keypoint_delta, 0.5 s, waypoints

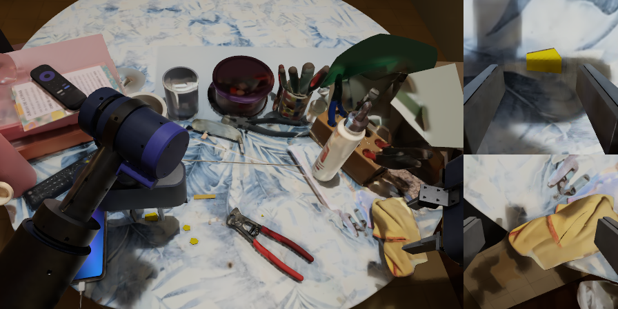R 335 468 166, -13 99 6, 37 0 93, 73. L -117 587 215, 0 100 0, 99 0 10, 46. Camera 618, 7 85 52, 100 -8 0

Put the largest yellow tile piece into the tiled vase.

R500500500501500504498500496 L503517507496499500505500501
